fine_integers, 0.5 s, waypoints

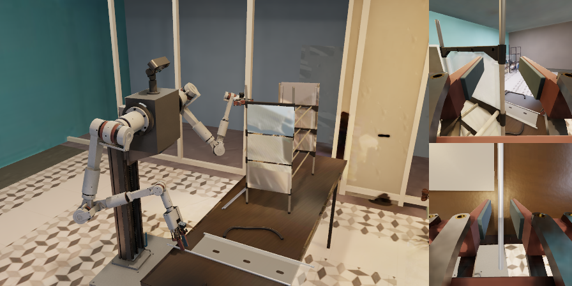R 281 -286 28, 37 -5 -93, -13 -99 0, 27. L 402 310 599, 42 -90 14, -90 -43 -5, 50. Camera 944 -1679 1114, -32 88 -34, 94 34 0
28113,-28565,2807,30539,-1950,5855,2736,40239,31032,59933,13756,-9328,16476,4955

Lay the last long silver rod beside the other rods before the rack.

28045,-28377,2207,30559,-1984,5858,2856,40225,30960,59838,13833,-9429,16381,5026
